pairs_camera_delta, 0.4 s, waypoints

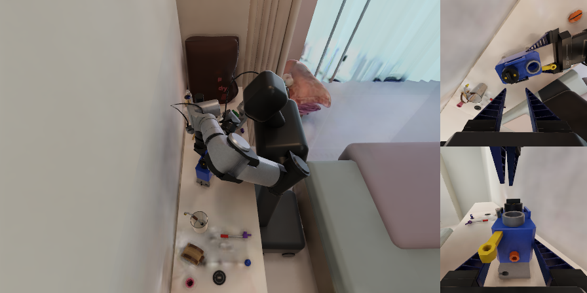R -44 60 1233, -41 73 -55, -91 -33 24, 76. L -59 39 1100, 0 61 80, 68 -58 45, 46. Camera 1118, 0 -61 -79

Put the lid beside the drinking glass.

R: position x=+34 y=+8 z=-7 rotation rx=-0.8 ry=+11.3 rz=+13.3 grip=-41 | L: position x=+0 y=+0 z=+0 rotation rx=-0.1 ry=-0.1 rz=+0.0 grip=-1
